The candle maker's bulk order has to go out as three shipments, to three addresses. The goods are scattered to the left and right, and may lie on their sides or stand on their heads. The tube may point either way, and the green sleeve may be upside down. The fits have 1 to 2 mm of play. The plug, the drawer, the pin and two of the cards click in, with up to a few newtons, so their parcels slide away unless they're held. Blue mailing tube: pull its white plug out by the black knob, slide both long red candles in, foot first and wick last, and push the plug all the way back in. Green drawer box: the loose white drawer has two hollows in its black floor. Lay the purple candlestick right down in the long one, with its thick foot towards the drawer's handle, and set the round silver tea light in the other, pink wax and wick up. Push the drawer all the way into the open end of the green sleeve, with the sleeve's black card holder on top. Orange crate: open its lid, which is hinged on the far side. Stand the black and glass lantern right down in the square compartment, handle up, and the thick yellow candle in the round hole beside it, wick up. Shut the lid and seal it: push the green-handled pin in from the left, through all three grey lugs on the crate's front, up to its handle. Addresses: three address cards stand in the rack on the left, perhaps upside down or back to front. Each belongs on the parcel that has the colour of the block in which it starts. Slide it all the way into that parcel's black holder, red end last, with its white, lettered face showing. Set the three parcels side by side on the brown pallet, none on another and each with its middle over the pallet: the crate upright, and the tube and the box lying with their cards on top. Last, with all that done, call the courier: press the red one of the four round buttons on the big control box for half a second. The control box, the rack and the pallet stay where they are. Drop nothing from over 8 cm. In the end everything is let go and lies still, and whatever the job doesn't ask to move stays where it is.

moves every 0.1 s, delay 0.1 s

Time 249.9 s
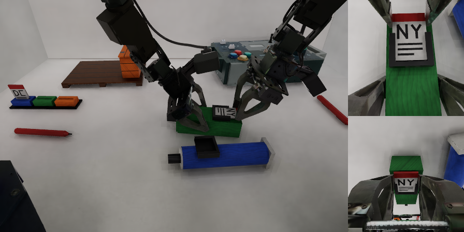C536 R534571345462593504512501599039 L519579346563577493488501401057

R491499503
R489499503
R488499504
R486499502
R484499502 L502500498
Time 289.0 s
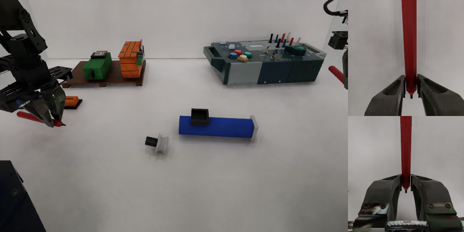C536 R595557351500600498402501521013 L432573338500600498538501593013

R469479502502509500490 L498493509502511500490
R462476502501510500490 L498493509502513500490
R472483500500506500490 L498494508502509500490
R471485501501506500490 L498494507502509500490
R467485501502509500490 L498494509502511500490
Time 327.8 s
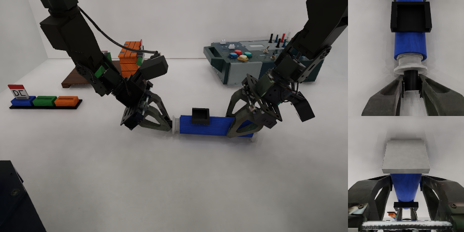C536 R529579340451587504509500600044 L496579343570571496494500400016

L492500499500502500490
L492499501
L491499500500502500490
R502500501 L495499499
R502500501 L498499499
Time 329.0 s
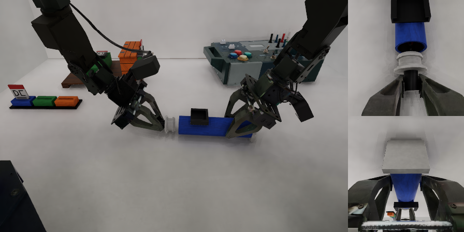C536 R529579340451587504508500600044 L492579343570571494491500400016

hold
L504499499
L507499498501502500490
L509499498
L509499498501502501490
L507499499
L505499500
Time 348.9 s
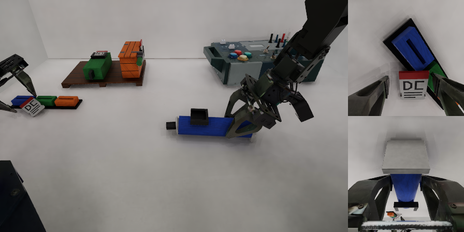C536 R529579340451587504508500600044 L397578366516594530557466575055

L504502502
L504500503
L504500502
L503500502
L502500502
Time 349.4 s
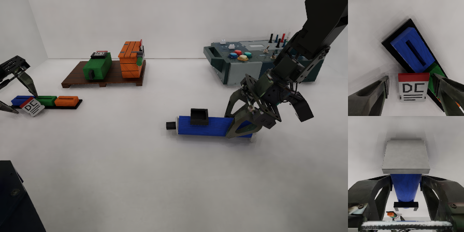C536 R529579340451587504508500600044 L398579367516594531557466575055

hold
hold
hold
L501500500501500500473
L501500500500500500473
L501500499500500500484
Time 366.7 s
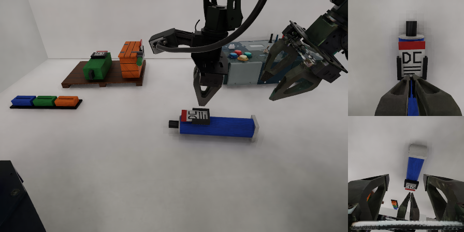C536 R550553344457588518500480598058 L517564340489599500508501600010

R538487512510497495500 L527523501502502507540
R538489511510498495500 L518512502502501504533
R536490511510498495500 L509502503502500502520
R533492510509499495500 L504497504502499500508
R527493509508499496500 L504496504
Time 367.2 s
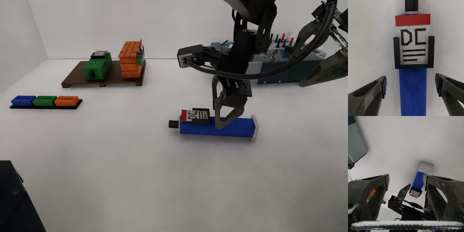C536 R564548348462587530493465594058 L523571339482598500509501600063

R518496506505500497500 L504495503
R515497505504500498500 L504495503
R515498505505499497500 L503496502
R516498505505500497500 L502497502
R515498504505500498500 L501498501
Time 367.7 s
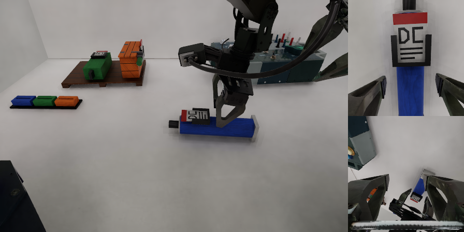C536 R569546350464587534489459591058 L524570340483598501509500600063

R514498504505500498500
R514498505504501498500
R513499505504501498500
R513499505504501498500
R510499504503501498500
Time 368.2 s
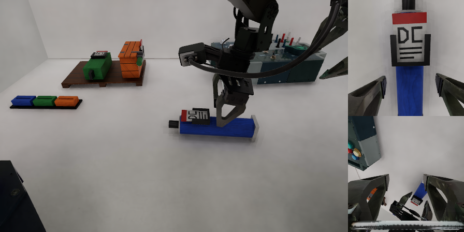C536 R573545351465585540486454587058 L524570340483598501509500600063

R507500502
R506500501
R506501501
R506501501
R505501501
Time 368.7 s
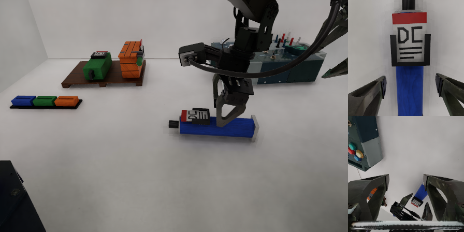C536 R574545352466585541487453587058 L524570340483598501509500600063

R503501501
hold
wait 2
L498506499499501500500
L494512498
L493512498
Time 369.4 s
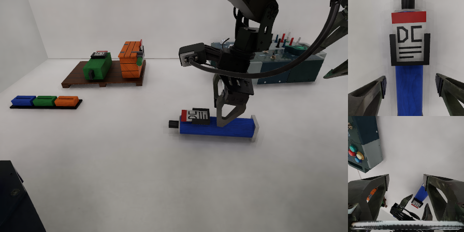C536 R575545352466585541487453587058 L524570340483599502509500600063

L493515498
L493516499
L493518499
L492516499498501503500
L492516500
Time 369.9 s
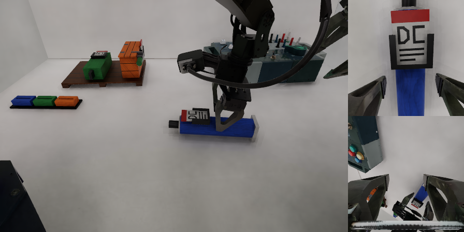C536 R575545352466585541487453587058 L524573340485599502509499600063

L493516500499500502500
L495517501
L495516502
L494514501
L494510500
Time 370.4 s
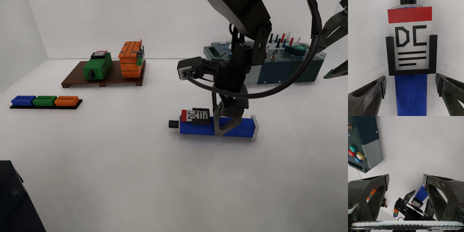C536 R575545352466585541487453587058 L523577340484599502510499599063

L494508501
L494508501
L494508501
L495508500
L496505501
L496504501
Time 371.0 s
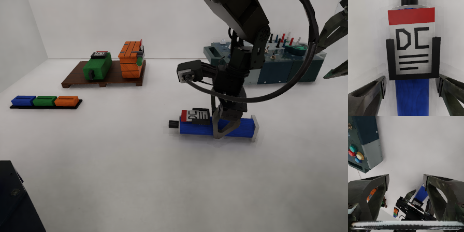C536 R575545352466585541487453587058 L523579340483599502510500599063

L498502501
L498502500
hold
hold
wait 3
L501499501500501499469
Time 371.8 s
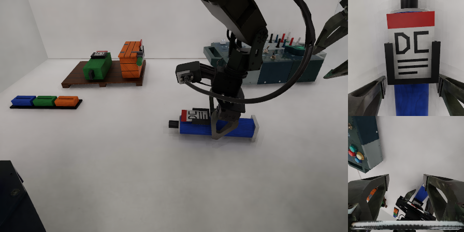C536 R575545352466585541487453587058 L522579340483598501510500600063

L504498502500500498469
R495495514499496496500 L502487501500500499481
R490491527498493493500 L500476499500501500490
R487491528498491492500 L500472500500501500490
R486494528498492492500 L498462505501504498490
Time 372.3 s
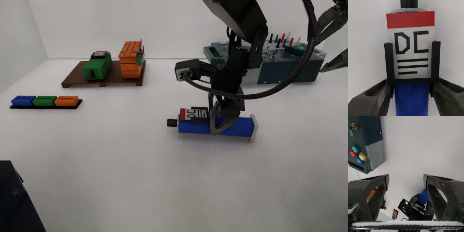C536 R574544357469587539482455587058 L521577340481598500510502600042

R488495531498493493500 L493457509501508498490
R487495534498493493500 L490453513501510498490
R490496525499494495500 L492464511501507498490
R489496525500495495500 L487470514501508498490
R488497528499495495500 L481471518501510498490
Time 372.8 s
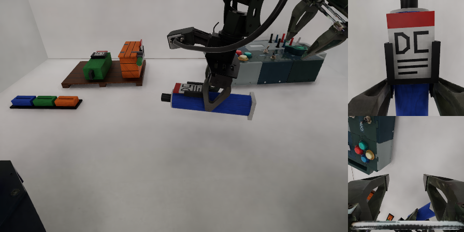C536 R569542371474591533470460586058 L517563343482598502522502598042

R486496533499494494500 L476469523502511498490
R488496524499495495500 L480475519502508499490
R489496525500495495460 L480479518502508499490
R488496529500495495460 L476480520501510499490
R486496534499494494460 L472477525501511498490
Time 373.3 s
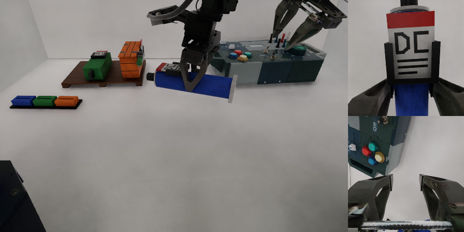C536 R565542382479593529462464585034 L508555351483598504535502594042

R488495525500495496476 L479481522502507498490
R488496525500495496492 L478484521502507499490
R488495530500495495500 L476485522502510499490
R486495533499495494500 L472483526502511498490
R487493525500496495500 L477485522502507498490
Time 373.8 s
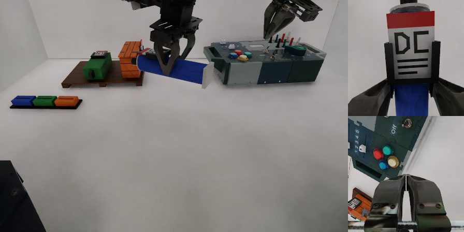C536 R561543395483595525453470583000 L496551360484598506548503587042

R488494526500495495500 L477487523502507498490
R487495529500495495500 L475488523502510499490
R486495533500494494500 L472486527503510499490
R487493525501495495500 L476488522503507499490
R488495524500495494500 L477489523503507499490
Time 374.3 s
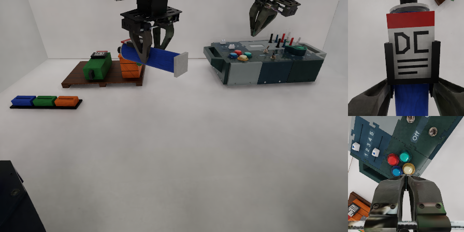C536 R557545408489597522445476580000 L484548369485599508559503581042

R488496527500494493500 L475489525502509498490
R487498529500493492500 L471488529502510498490
R489495521500494494500 L477488525503507498490
R491491511501496497500 L479490526504507499490
R494488505 L478491528504509498490
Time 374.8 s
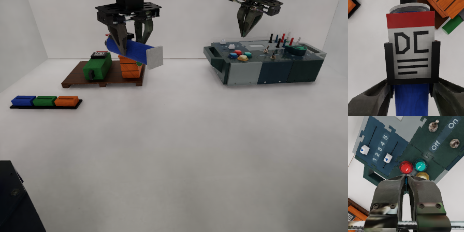C536 R553548418496598518437484576000 L471547378486599509569503572042

R496488503 L473492532503510498490
R496488502 L477495526502507499490
R496488501 L477497525502507499490
R497488502 L477497528502509499490
R497489501 L472497532503510499490
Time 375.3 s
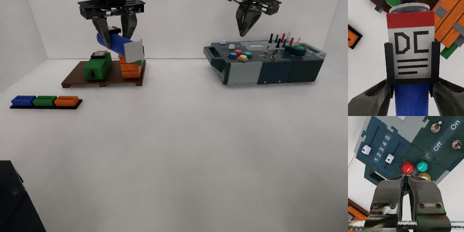C536 R553548418497598518436484575000 L460546387489599511578502562042

R498490501 L477497526503507499490
R500491502 L477497526503507499490
R500494501 L476499528503509499490
R501497501 L471500531503510499490
L476498526503506499490
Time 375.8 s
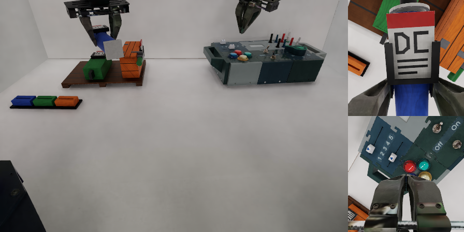C536 R552545419496598519436483575000 L447548398491599513587501549042

L477499526503507499490
L476500529503509500490
L472502532503510500490
L477499526503507500490
L476500525503507499490
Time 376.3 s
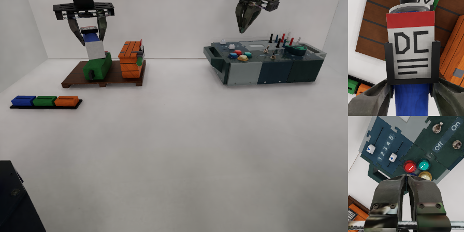C536 R552545419496598519436483575000 L435551407493599514592501538042

L476503528502510499490
L472506531503511499490
L477502524503507500490
L477505524503507500490
L477508527503510500490
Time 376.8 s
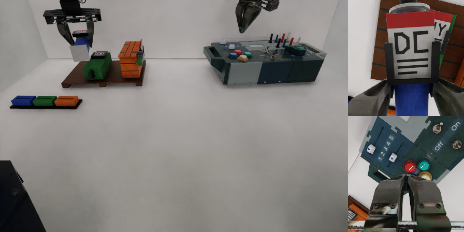C536 R552545419496598519436483575000 L425555415495599514597501526042

L477511528503511499490
L480506523504508499490
L484507518504506500490
L490507516504506500490
L493508514504506500490
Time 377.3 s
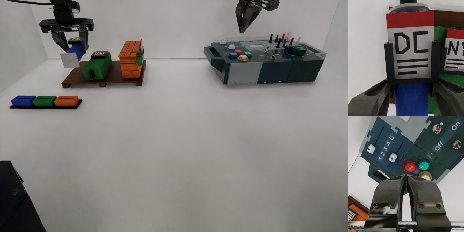C536 R552545419496598520436483575000 L416565422498599514599501512042

L494504513504505500490
L494501513504503500490
L495498512504503500490
L496497512504503500490
L496497512504502500490
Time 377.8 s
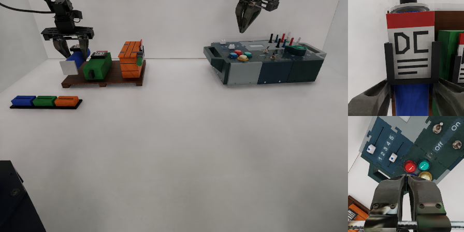C536 R552545419496598520436483575000 L414570423499599514600500507042

L495496512505502500490
L496496511504503500490
L496493511505502500490
L498491509504501500490
L498489509504500500490
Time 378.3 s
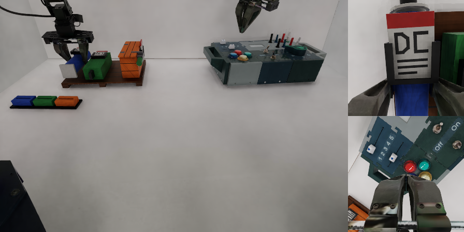C536 R552545419496598520436483575000 L413573424499599514600500504042

L499490509504500500490
L499489508504500500490
L499488509504501500490
L499490507503501500490
L499492505
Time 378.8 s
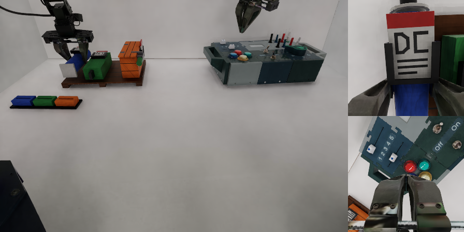C536 R552545419496598520436483575000 L413572425500599516600500503042

L499494503
L500495502
L500497501
L499497501
L500497501
L500497501
L500498501
L501497501
L501498500
L501498500
L501498500
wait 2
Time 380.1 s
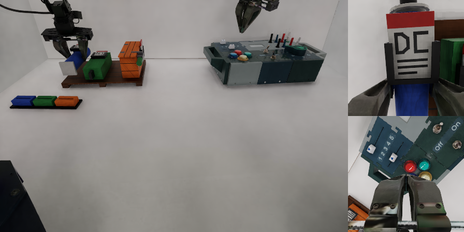C536 R552545419496598520436483575000 L413571426500598517600500503042

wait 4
L501503499
L500506500501500499490
L500505500
L501508499
L499509499500501499490
L500509498
L499512498
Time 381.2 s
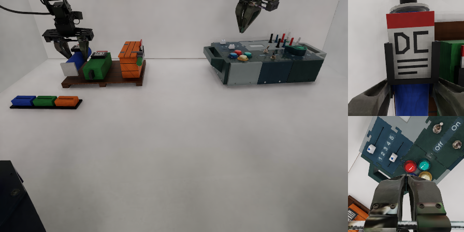C536 R552545419496598520436483575000 L413571427501598519600499502042

L498514497
L498515496
L498515496
L497514496
L498514495
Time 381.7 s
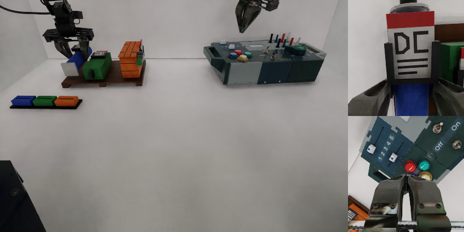C536 R552545419496598520436483575000 L413571428501598521600499502042

L500515495
L499514495
L498514495
L499511496
L500507497
L500503498
hold
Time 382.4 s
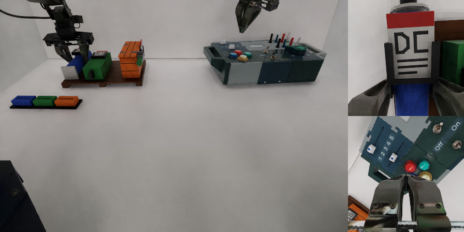C536 R552545419496598520436483575000 L413575427501598519600498502042

L501502499
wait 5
L501495500
L500488500
L500482498508500500490
L501477497516500500490
L499472497523500500490
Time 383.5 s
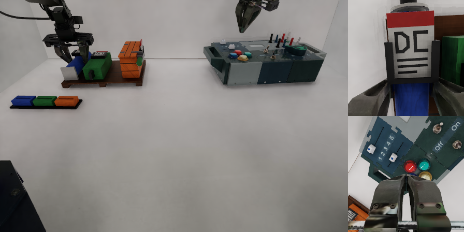C536 R552545419496598520436483575000 L414574425502597524600498501042

L498468499525500501490
L498468498523498503490
L497471497522497506490
L498472497521497510490
L500473496520497512490
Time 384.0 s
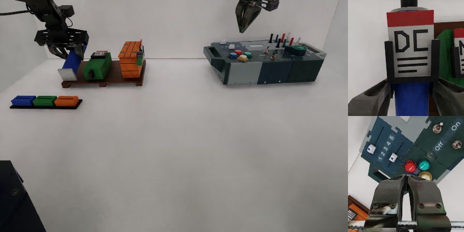C536 R552545419496598520436483575000 L411567422494585552600504505042

L506472497522501508490
L508473497523505503490
L504474499520505500490
L501478499514504496490
L501483498508504496490
